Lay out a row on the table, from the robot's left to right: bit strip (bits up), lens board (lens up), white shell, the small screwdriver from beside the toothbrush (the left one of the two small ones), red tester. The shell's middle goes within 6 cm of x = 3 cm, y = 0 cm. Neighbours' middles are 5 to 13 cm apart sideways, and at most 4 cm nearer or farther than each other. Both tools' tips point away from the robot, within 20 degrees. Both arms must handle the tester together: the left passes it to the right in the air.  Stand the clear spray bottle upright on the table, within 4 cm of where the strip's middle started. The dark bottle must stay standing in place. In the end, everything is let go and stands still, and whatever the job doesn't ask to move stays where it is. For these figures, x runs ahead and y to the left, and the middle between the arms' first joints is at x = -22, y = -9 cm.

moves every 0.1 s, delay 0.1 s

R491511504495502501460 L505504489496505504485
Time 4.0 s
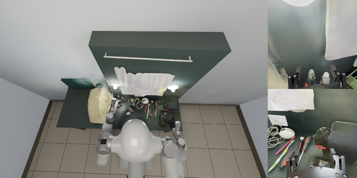C566 R583788305478526594598504522071e566743174 L452788359519527594598499480071e425777219

R482521509491504501460 L510508479491510508485
R476523512490505502469 L512509474489512509490
R476522513490505502488e504508505 L511508474490513509500
R477521513490505502500e507509506 L511508474490513510500
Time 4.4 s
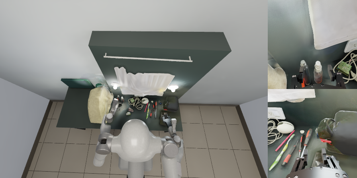C566 R576798308485540590599508513030e566745176 L457792350530543585593506464056e418774218

R476521512490503502500 L511508474490512510500
R477518512491504502500 L513509475490512509500
R479515512491504502500 L513510476490513509500
R480512512490505502500 L513511478490513509500
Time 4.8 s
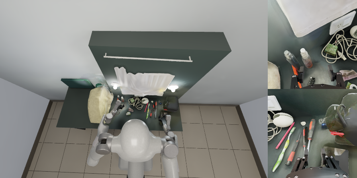C566 R567808312489554584599511505029e566751179 L461797340537560571584510447056e407770221

R481511512490505502500 L513511480490513510500
R481509513491505502500e500523518 L513513481490513510500
R482508512491505502500e500524520 L512513483491513509500
R482507512491504502500 L512516484490513509500
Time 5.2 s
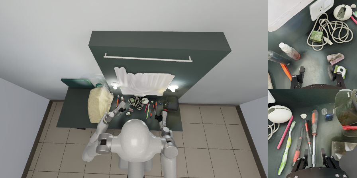C566 R561814315495567574599513495029e563760186 L467803331540574554572511431056e399767231

R483506512491504502500 L511518485490512510500
R483505512491505502500 L511519487490512510500
R483505512491505502500 L512520487490513509500e490489542
R484504512492505502500e488522529 L510518490491512509500e490486543
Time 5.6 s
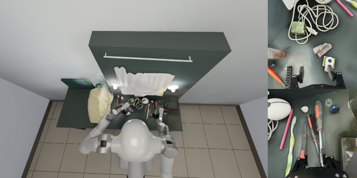C566 R555817317498577563598513487029e558769195 L472811324538586534557507418056e394762246

R487503511493504502500e493518526 L507515492493510508500
R490503509494502501500 L505512495495508507500
R493500507497501501500 L501507499497504505500
R493500505498501501500e499505510 L500505500498503504500
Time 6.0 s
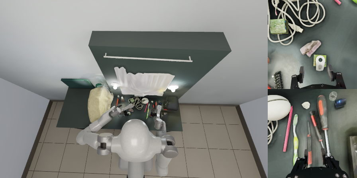C566 R551819320500583556597513482029e553775204 L475816321534592522548503412056e390756260

R494502503497502501500e502505510 L501506498497504503500
R495503503497501500500 L502507497497504503500
R496502504498501500500 L502506498498503503500
R495501503498501501500 L502505498498503503500
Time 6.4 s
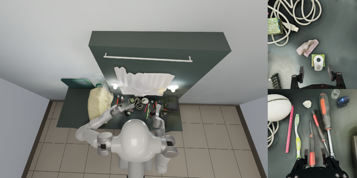C566 R549820321501585553597512479029e552777207 L476819319531594516543501410056e390752267

R495501503498501501500e502504509 L502505498498503503500
R496502503498501501500e505505509 L502504499498503502500
R499501503498500499500 L501503499498502502500
R499500502
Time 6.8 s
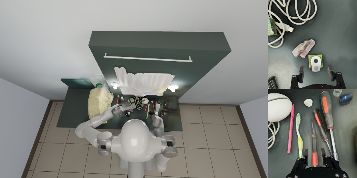C566 R548821321501587550597512477029e552778210 L477820318529595512540499408056e390749272

R497499501e503501502
R498500500e505500500
hold
hold
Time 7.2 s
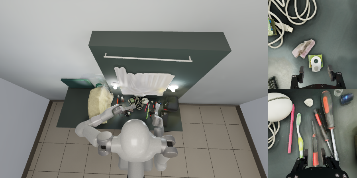C566 R548820321501587550597512477029e552778210 L477820319528595512540500408056e391749273

hold
hold
R500508502 L501509499
R500514503500501500500 L502516499501498500500
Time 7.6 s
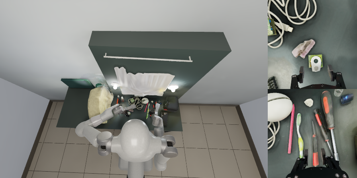C566 R547821322501587550597513477029e553778211 L477821319528595512540500408056e391749273

R500516502 L502518497
R500513502e523501502 L502514496499498499500e501501501
R500508501e526501503 L500509499e499496504
R504506501 L498507501
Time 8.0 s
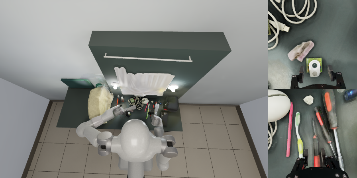C566 R547827323501587550596513476029e557779211 L478827318529595512542499409056e392751272

R502505502 L499506501
R501506502 L500507500
R500506502e523499505 L500507500
R501506502e527499506 L500507499e500494507
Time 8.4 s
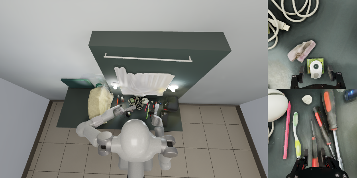C566 R546829323500587550596514476029e563779212 L477829318528595513542500409056e392750273

R504506502 L500507499e499492508
R502503501 L498504502
L499502501
Re507499501 L500500501
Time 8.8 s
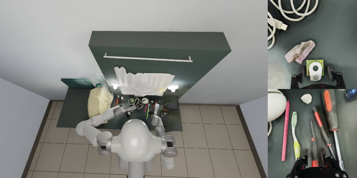C566 R547830324501587550596512476029e568778214 L478831318528595513542499409056e392749275

Re507499501
hold
hold
hold
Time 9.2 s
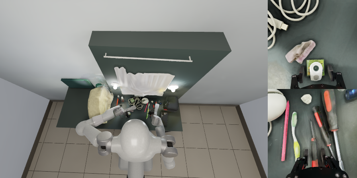C566 R548830324501587550596512477029e569778214 L478831318528595513542500409056e392749275

hold
R500500500500501500471 L500500500500500500460
R500500500500501500471 L500500500500500500460
R499500500500500501482 L500500500500500500460
R499500500500500501489 L500500500500500500462
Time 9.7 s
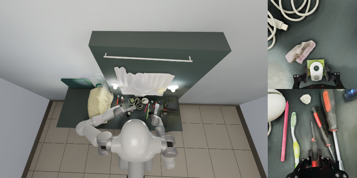C566 R547830324501587550596513476013e569778214 L478831318529595513542500409039e392749275

R501500500500500500489 L500500500500500500461
R501500500500500499489 L500500500500500500462
R501487500 L499489499
R499473500 L498479499500501500490
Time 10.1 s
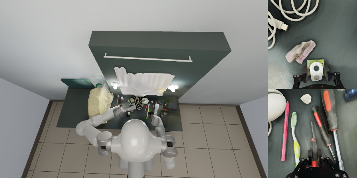C566 R548829323502587549596511476013e568778214 L477830317528595512542499409039e391747275

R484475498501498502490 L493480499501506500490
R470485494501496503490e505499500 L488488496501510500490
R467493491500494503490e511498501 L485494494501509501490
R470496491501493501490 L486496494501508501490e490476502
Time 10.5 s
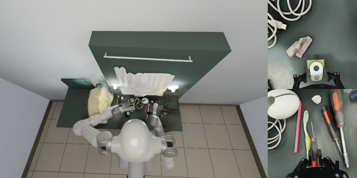C566 R539822321497587550597514481013e567779214 L474825316530595510533500405039e387741275

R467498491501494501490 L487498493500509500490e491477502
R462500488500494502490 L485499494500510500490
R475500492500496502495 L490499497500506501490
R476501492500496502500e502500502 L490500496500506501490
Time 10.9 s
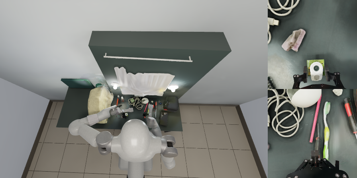C566 R527821318492586550598516488000e568779214 L469824313530595506521499402039e384734275

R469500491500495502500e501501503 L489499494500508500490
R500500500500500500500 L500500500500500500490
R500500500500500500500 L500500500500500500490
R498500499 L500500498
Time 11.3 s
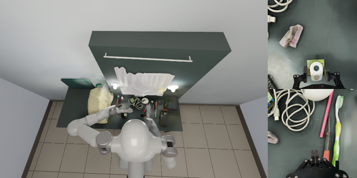C566 R523821316490586550598517490000e568779214 L468824313531595505516500401039e383732274

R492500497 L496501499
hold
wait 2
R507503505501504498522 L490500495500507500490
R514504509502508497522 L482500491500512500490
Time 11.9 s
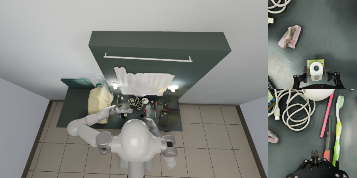C566 R523822316491586551598516489004e568779215 L467824311532595503511499401039e383731274

R514504509502508498518 L479500492501510501490
R511503507502506498500 L487505496501506501490
R510503506502505498500 L494509497500503500490
R507502505501504499500 L497510498499502500490
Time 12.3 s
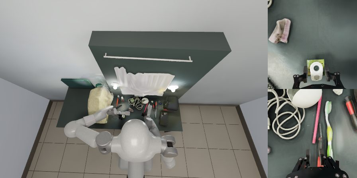C566 R528823320499584554597514480022e566779215 L461826309531595501501501400039e381728272

R505501504501503499500e492500498 L497509497
R506501504e491500497 L498508497500502500490
R504502502500502500500 L498508498
R505502502500503499500 L498507498
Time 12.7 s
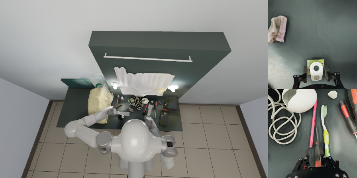C566 R529823321501584555597513478022e565779214 L460829309531595500498500400039e381729272

R505502502500503499500 L498507498500501500490
R504501502 L498506498
R503500502 L499503498
R502500501
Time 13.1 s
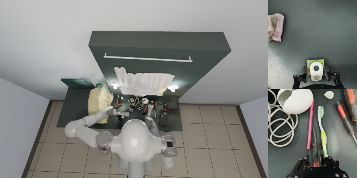C566 R531824322504584555596512475022e564779214 L459831309531595500497500400039e381729272

hold
hold
R499505500499500497500
R498510499498500495500
R496510500498500495500
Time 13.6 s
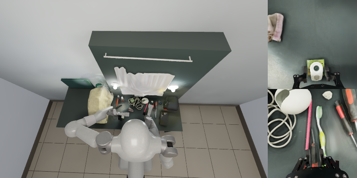C566 R531826321507584553596508475022e563780215 L459831308531595499498500400039e381729272

R498505500
R498504501
R499505501
R499506500
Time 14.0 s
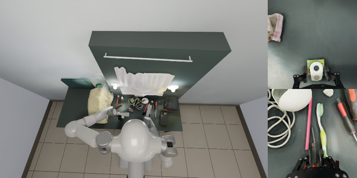C566 R530828322509585553596506474022e562780216 L459831308531595499497500400039e381729272

R499506500
R499507500
R500505500
hold
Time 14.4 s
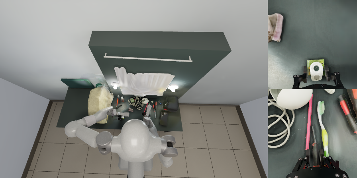C566 R530831322509585553596506474022e562780216 L459831308531595499497500400039e381729272

hold
hold
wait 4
R500500500500500500479
R500500500500500500479
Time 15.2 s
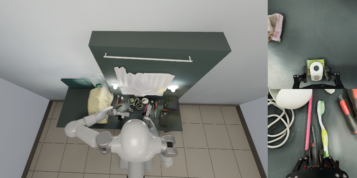C566 R530831322509584553597506475013e563780216 L459831308531595499497500400039e381729272

R500500500500500500488
R500500500500500500488
R500500500500500500488
R500488500
R500476500
